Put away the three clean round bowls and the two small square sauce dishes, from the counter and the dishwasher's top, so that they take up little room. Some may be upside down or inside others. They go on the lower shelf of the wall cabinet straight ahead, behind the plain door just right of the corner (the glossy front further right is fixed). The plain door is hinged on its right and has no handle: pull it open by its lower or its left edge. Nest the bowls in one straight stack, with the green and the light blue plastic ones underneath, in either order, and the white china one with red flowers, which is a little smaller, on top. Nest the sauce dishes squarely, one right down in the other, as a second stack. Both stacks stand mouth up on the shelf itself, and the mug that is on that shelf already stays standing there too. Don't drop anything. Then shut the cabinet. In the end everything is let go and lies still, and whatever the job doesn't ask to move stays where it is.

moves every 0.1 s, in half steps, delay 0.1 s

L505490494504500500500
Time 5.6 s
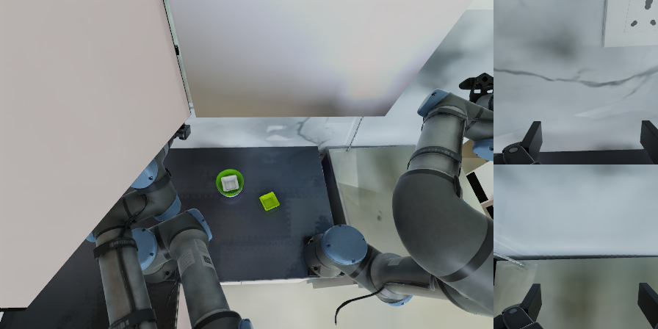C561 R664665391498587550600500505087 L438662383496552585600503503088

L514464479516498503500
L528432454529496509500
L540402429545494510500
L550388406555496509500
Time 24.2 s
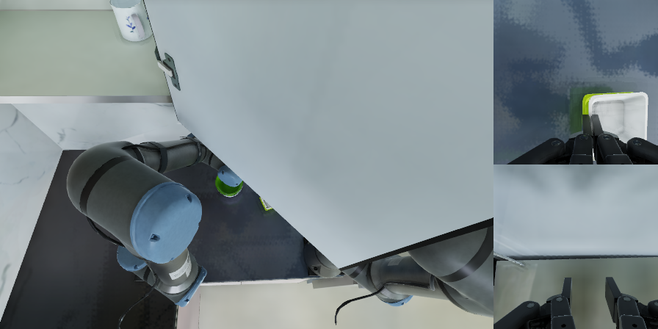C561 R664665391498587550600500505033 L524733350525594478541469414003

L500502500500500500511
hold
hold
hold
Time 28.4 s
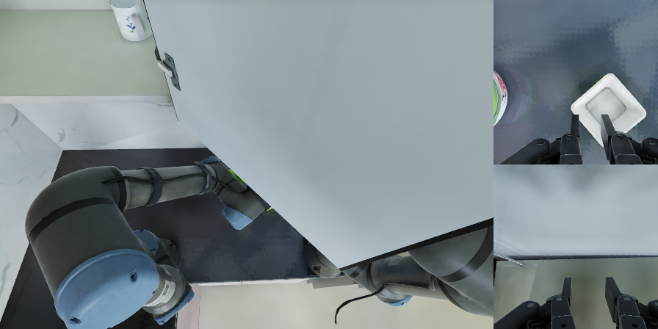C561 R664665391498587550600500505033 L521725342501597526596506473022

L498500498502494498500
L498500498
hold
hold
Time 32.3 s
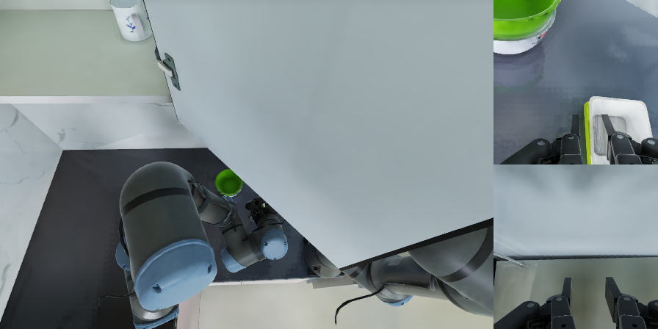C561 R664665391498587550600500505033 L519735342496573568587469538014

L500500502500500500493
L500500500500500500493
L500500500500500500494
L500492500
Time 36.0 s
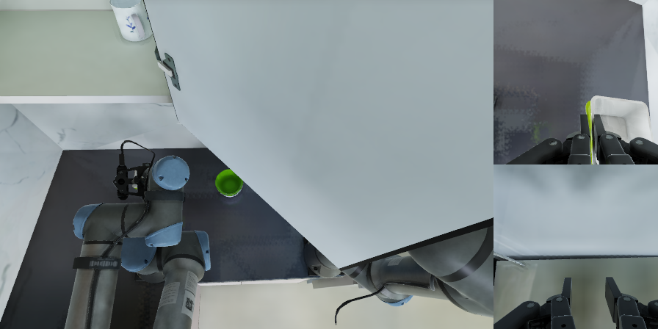C561 R664665391498587550600500505033 L418684333446581523487465593006

L498502496
hold
hold
hold
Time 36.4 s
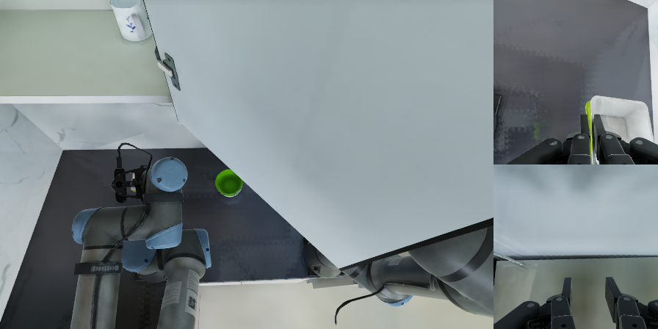C561 R664665391498587550600500505033 L417684332446581522485465592006

L502488502500502500494
L507456509502510502494
L517408514504524502494
L529360515506536505494
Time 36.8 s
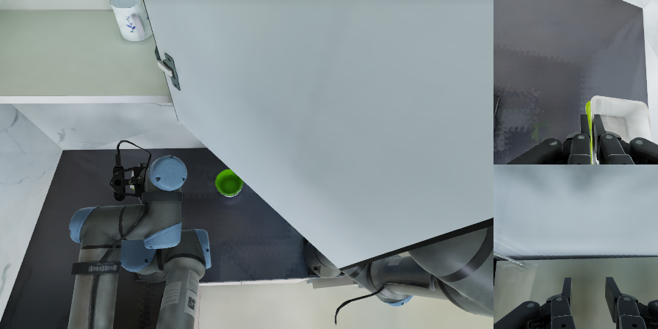C561 R664665391498587550600500505033 L418679333447581525489464593006

L537322509505546507494
L542296498507552511494
L544280480509556513494
L546270462511558513494
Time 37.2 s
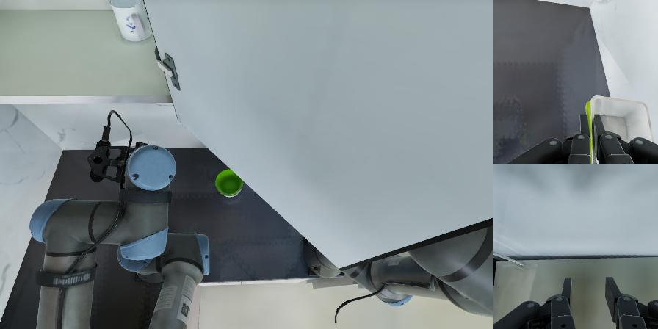C561 R664665391498587550600500505033 L424646333453577543518460590006

L541274443513560515494
L535286427513558517494
L525310416514554519494
L518334415513546517494
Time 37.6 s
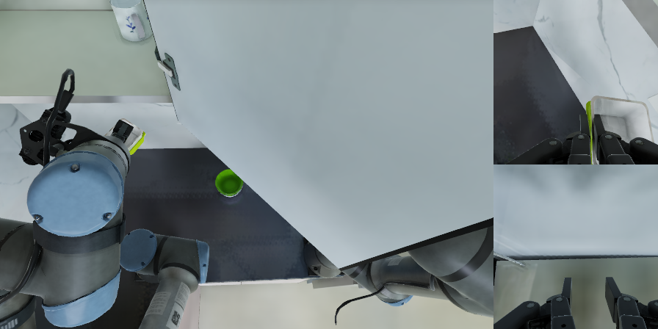C561 R664665391498587550600500505033 L431605322465568565553457573006

L511366421513538515494
L506400436509530511494
L502442460505518508494
L501476484502508504494
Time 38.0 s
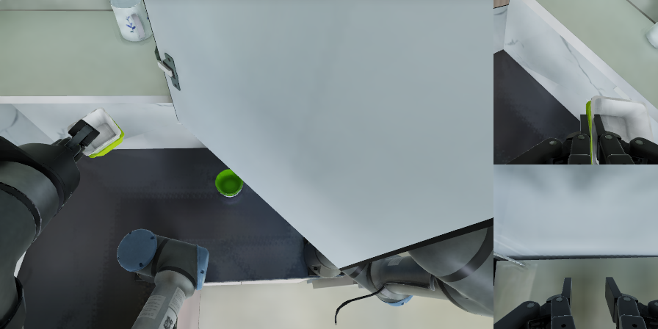C561 R664665391498587550600500505033 L433581309476560576572458555006

L500496496
hold
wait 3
L502496518498496500494
L504482565492486499494
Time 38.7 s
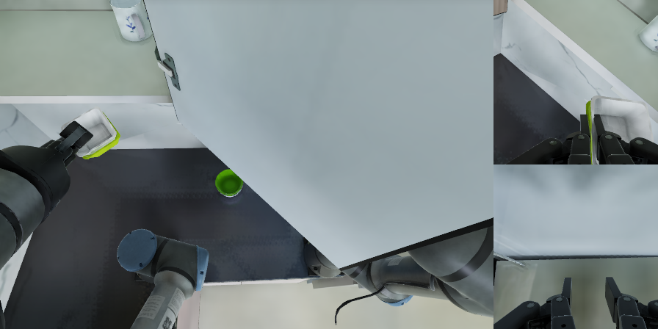C561 R664665391498587550600500505033 L433580307477559577573459554006

L501468629484472499494
L486464679478462496494
L465476698476458496494
L450488680478462494494
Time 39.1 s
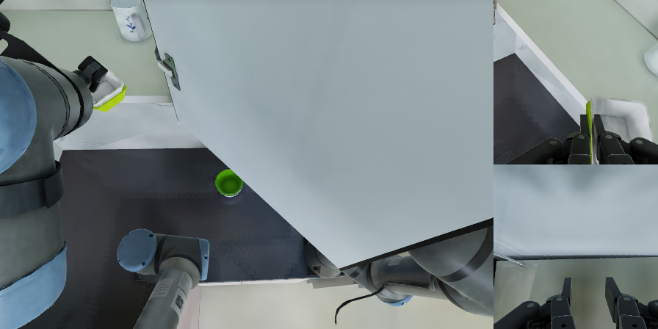C561 R664665391498587550600500505033 L432575331465567565562464570006

L455498625486474497494
L477500558494488497494
L495500514
hold
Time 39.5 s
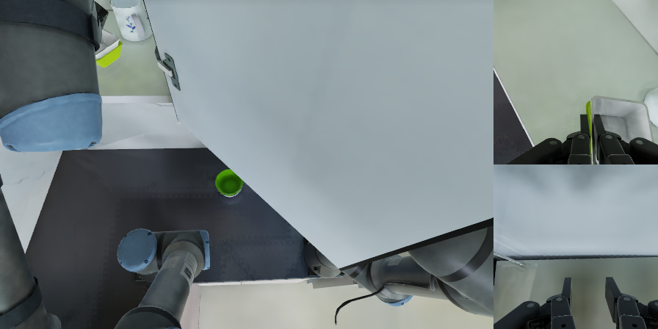C561 R664665391498587550600500505033 L426574351457573554550469581006

hold
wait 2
L500512502
L500524502
L500532502
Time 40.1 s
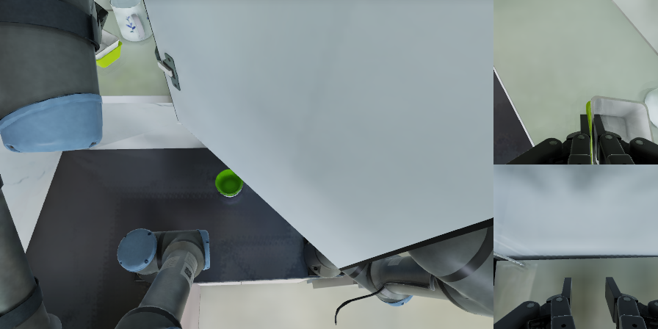C561 R664665391498587550600500505033 L426575351457573554550469581006

L500530500
L500518500
L500512500
L500510500
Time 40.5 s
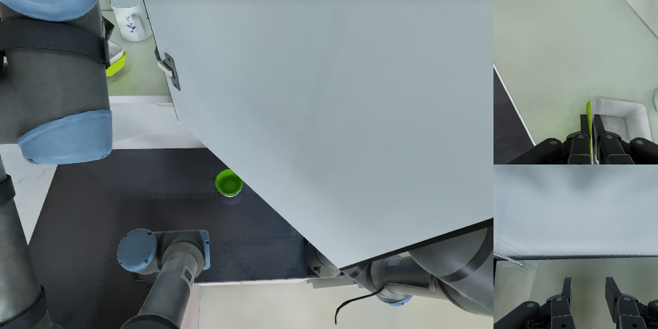C561 R664665391498587550600500505033 L426580351457573554550469581006

L500510500
L500506500
L500502500498500500514
L500500500498500500511
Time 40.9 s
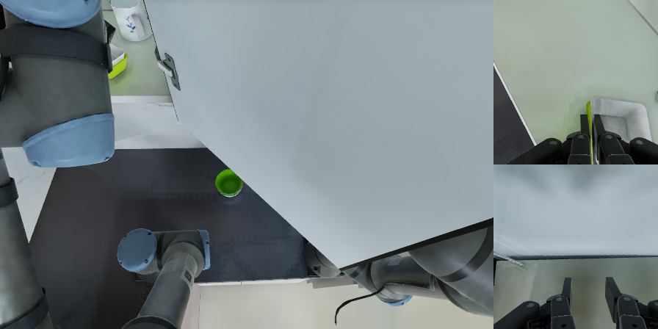C561 R664665391498587550600500505033 L426581351457573554550469581006

L500500500498500500511
hold
hold
hold
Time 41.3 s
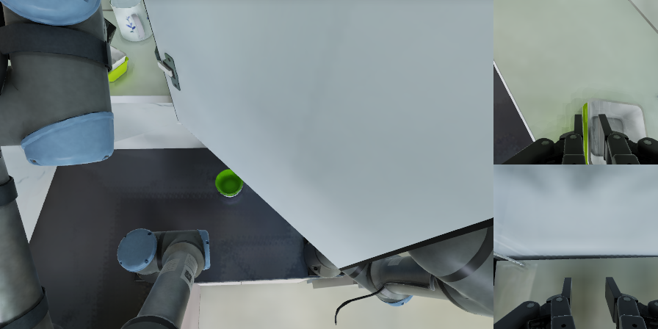C561 R664665391498587550600500505033 L426581351458573553550470581017

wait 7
L504488496
L507478491
L514462483
L516454479
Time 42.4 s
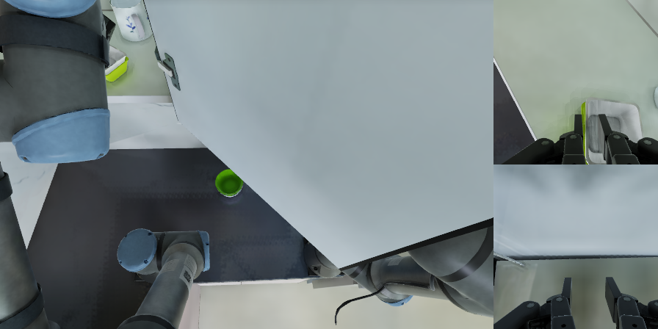C561 R664665391498587550600500505033 L426578350458573553550470581017

L516460483502500500523
L509474489500500500523
L505490494500500500523
L500494498500500500510
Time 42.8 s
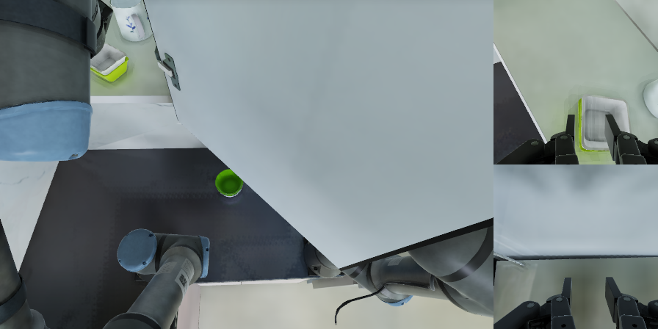C561 R664665391498587550600500505033 L429572348458573553550470581035

hold
hold
hold
hold
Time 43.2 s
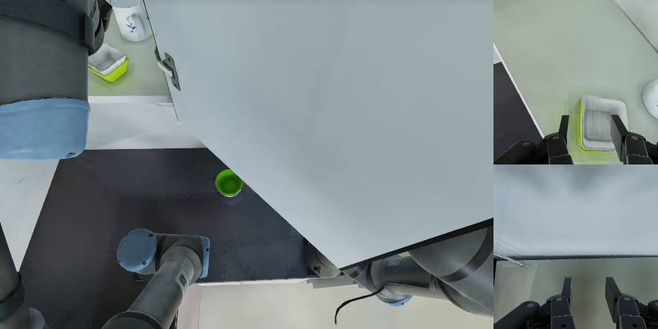C561 R664665391498587550600500505033 L429572347458573553550470581040

R513516493498500496500
R547558470495500488500
R592616432488502477500
R624664386481502468500
R632690345473502463500
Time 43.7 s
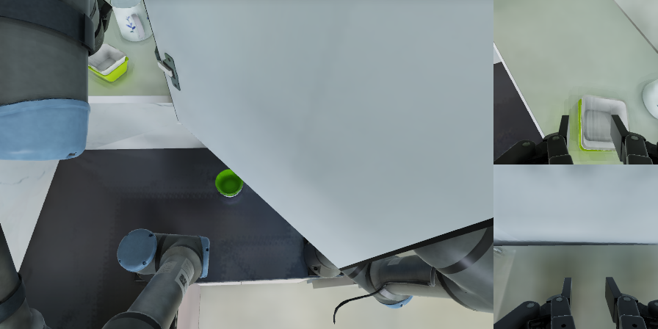C561 R675679383507589546599490504033 L429572347458573553550469581040

R617694314469502463500
R590682297467502465500
R560652302466500471500
R533614332472500479500
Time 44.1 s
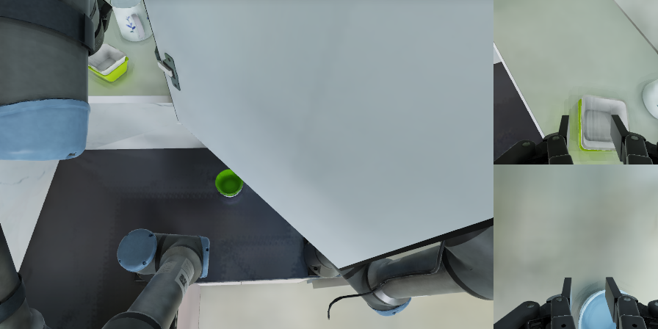C561 R695713350528592528595469507033 L429572347458573553550469581040

R514568389481500488500
R504530450492500495500
R501506488
hold
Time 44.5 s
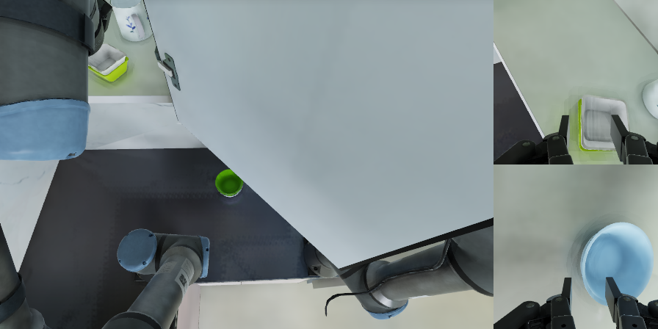C561 R698725331535592518592463511033 L429572347458573554550469581040

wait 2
R501510506
R503520512
R505528516
R503522512
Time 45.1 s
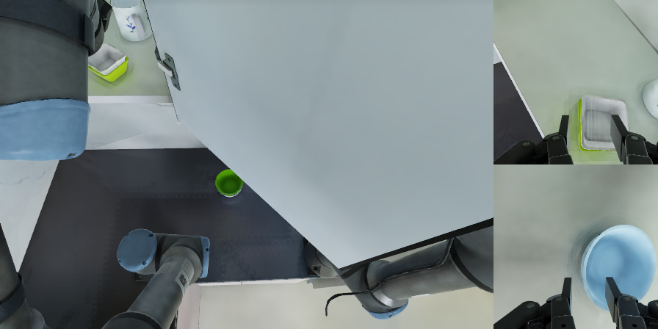C561 R698727333535592518592463511033 L429572347458573554550469581040

R505524508
R507526507
R512530505
R512526505
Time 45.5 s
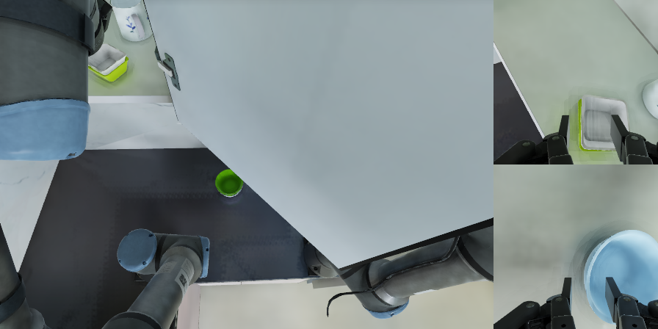C561 R699731334535592518592463511033 L429572347458573553550469581040

R510522503
R506514503500502500466
R504508502500502500466
R502504502500502500468
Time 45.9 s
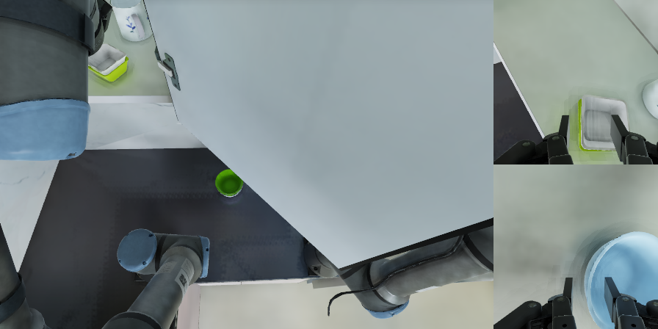C561 R701735335535592518592463511024 L429572347458573554550469581040

R500502502500500500483
R500502500500500500494
R500502500498500500494
R500494500498500500494
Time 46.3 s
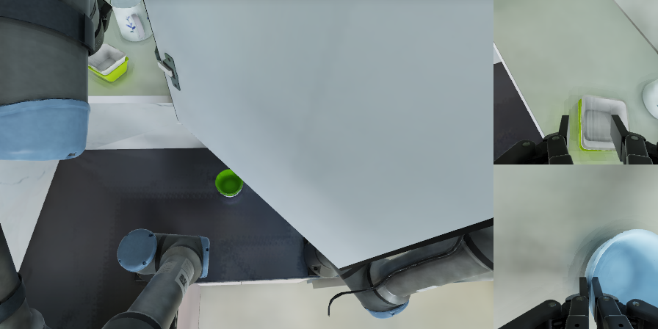C561 R701735335535592518592463510005 L429572347458573553550469581040

R500486500
R500464500
R502446502
R502418500
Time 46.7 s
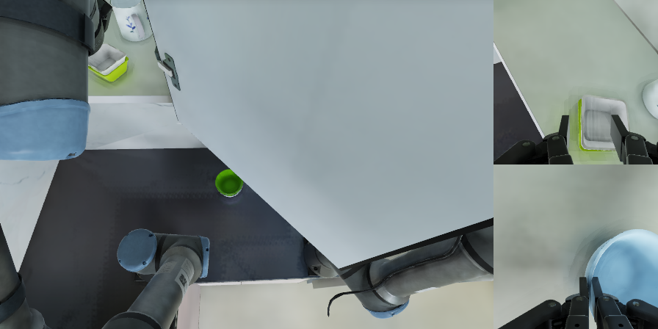C561 R701732335535592517592463511005 L429572347458573553550469581040

R500402500
R500428500
R500470500
hold
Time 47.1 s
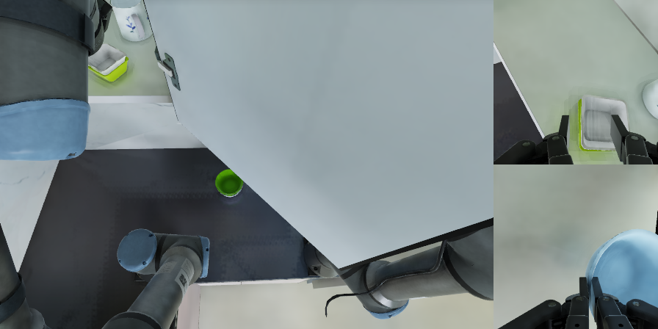C561 R701718335535592517592463511005 L429572347458573554550469581040

hold
R482500517500490500494
R433498558500466500494
R358494606500434502494
R290496632500406504494
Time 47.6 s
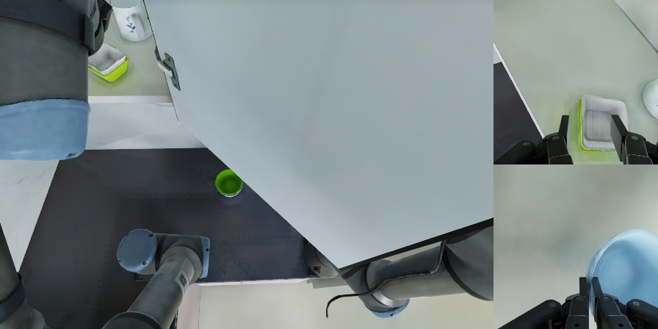C561 R693718341533592521590463523005 L429572347458573554550469581040

R242502626498386504494
R220512598500378502494
R226520558502380500494
R257526521504392500494
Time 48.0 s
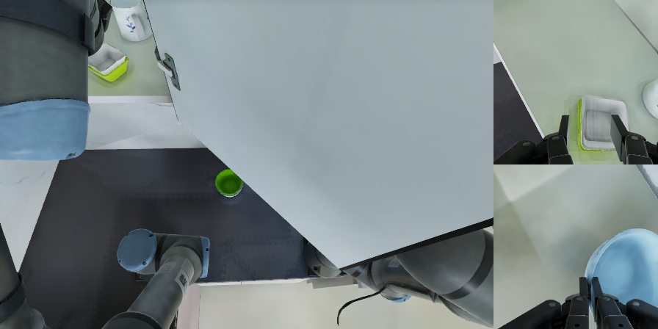C561 R647719362510593536554465577005 L429572347458573554550469581040

R310526495504412500494
R380518489502442500494
R448508493502474500494
R488502499
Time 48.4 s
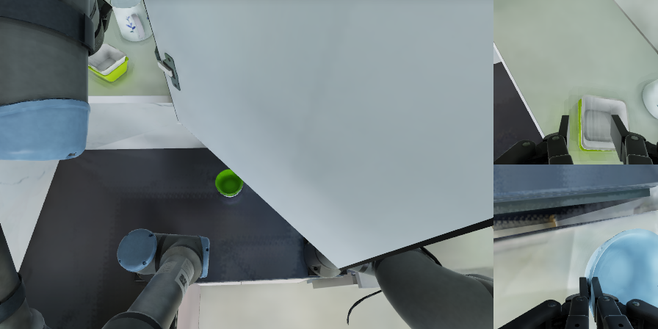C561 R615723362490592538510463592005 L429572347458573554550469581040

hold
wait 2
R492502501498496500494
R469502509498482500494
R434504518498460498494
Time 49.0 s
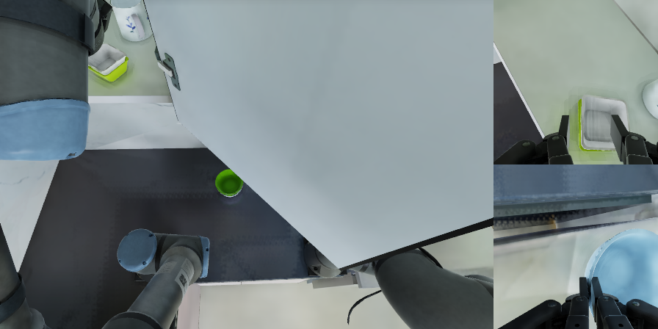C561 R613723362489592537507463593005 L429572347458573554550469581040

R399504527498438498494
R369506525498420498494
R348506515496408498494
R335504500498400498494
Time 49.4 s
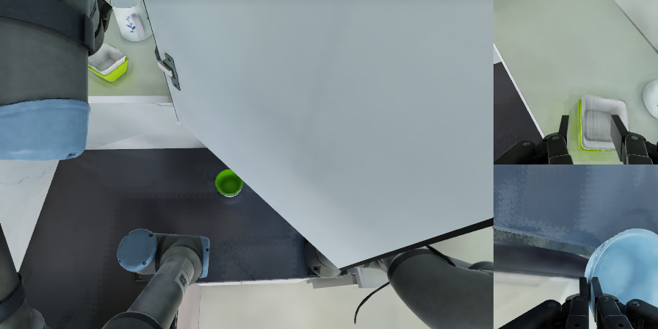C561 R594724366477593529469465588005 L429572347458573554550469581040

R331502483500394498494
R332502467502392500494
R342502452502396502494
R359500439500404502494
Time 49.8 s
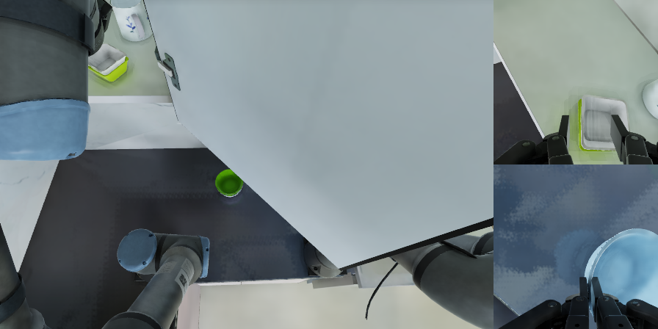C561 R564725362465593508420465549005 L429572347458573554550469581040

R381500433500414504494
R405498437500426504494
R432498450500444504494
R459498468500464502494
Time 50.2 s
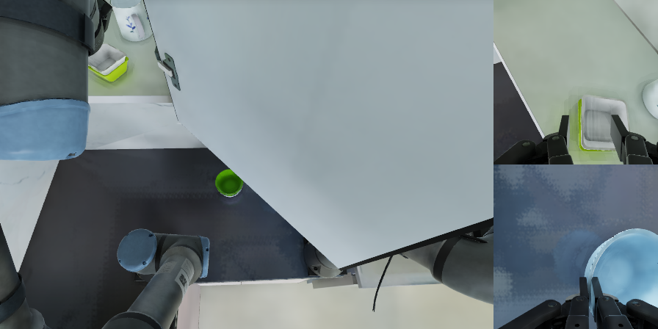C561 R543725351464592488407464502005 L429572347458573554550469581040

R483498486500484500494
R494498497
hold
hold
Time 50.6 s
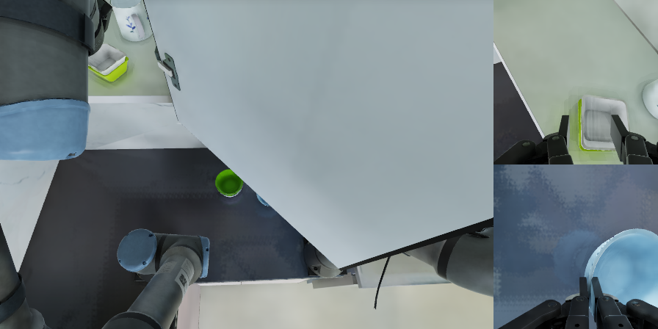C561 R539725348465592484407463492005 L429572347458573554550469581040

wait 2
R500512500
R500524500502502502494
R500534500
R500532500
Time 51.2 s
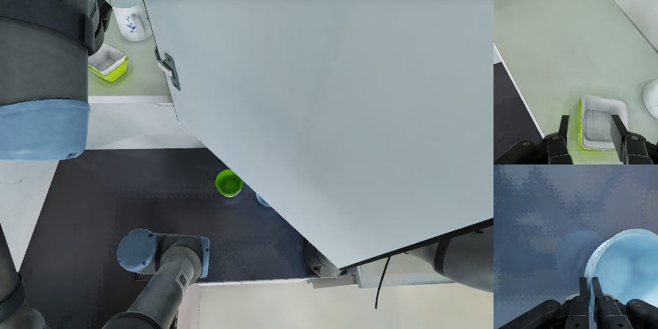C561 R539728348464592485408463492005 L429572347458573554550469581040

R500526498
R502520498
R502512498
R502508498
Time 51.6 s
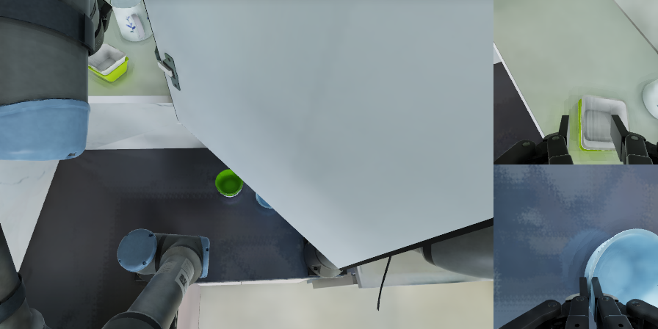C561 R539732348464592485408463492005 L429572347458573554550469581040

R502504498500500500516
R500502498500500500516
R500502498500500498516
R500502498500500498506
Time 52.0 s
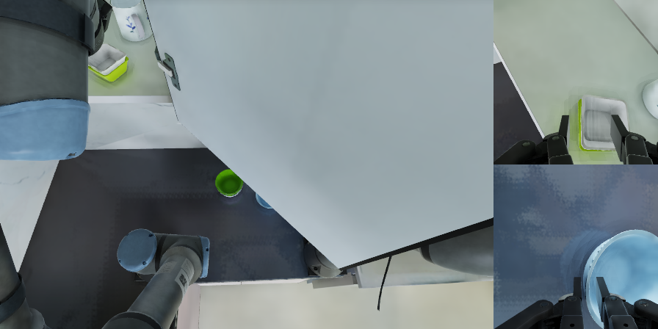C561 R539732348464592486408463492018 L429572347458573553550469581040

hold
hold
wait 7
R504488502
R506476503
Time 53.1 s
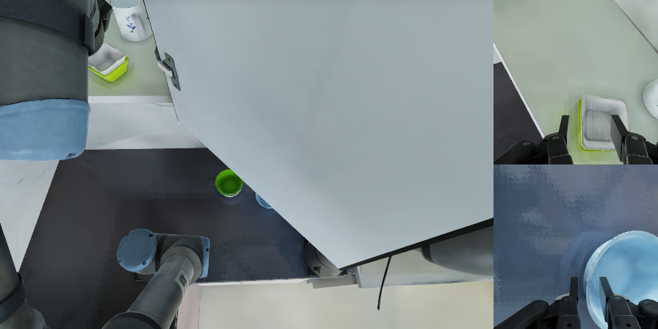C561 R539733348465592485407463492021 L429572347458573553550469581040

R511456507
R513446507
R517426510500500502512
R519414510500500502512
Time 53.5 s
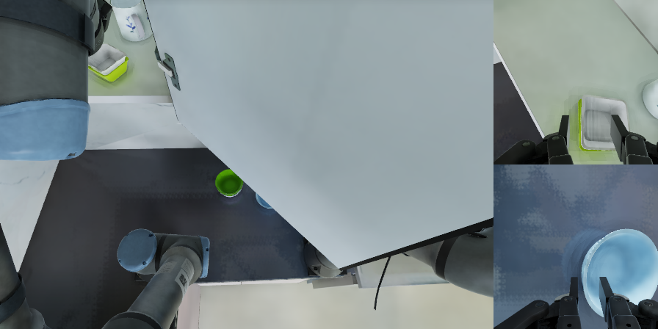C561 R541725349465592485407464492022 L429572347458573553550469581040

R513440507500500502511
R506476505
hold
hold
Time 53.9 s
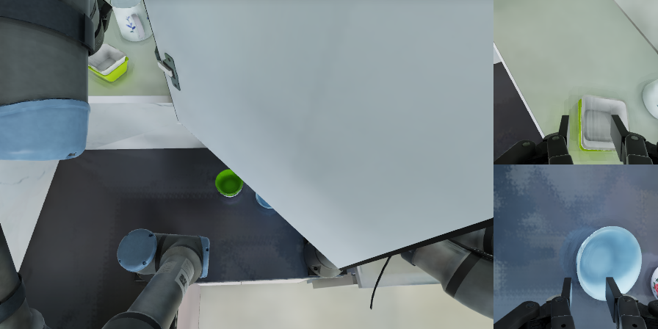C561 R543716350464592485408463492033 L429572347458573553550469581040

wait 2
R479496512502496500500
R424490543506488501500
R351488575512478501500
R298496583514472503500
